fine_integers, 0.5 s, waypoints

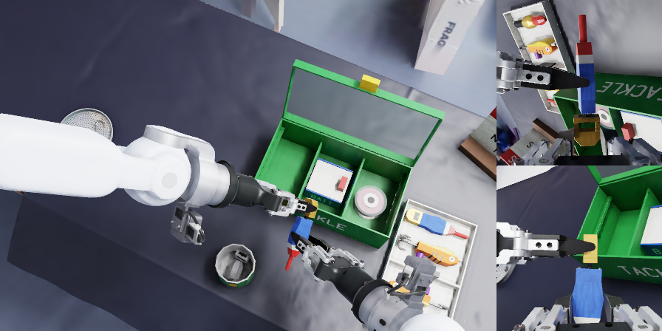R 421 -8 143, 43 70 -57, 35 -71 -61, 32. L 469 4 164, 33 -70 -64, 28 72 -64, 26. Camera 170 -13 1026, 35 15 -92, 38 -92 0
42064,-815,14349,-22601,-2028,-7148,3195,46851,366,16417,1940,25086,-10317,2586

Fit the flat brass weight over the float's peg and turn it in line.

42353,-907,14490,-22598,-1993,-7275,1956,45958,361,15951,2160,25052,-10926,1484
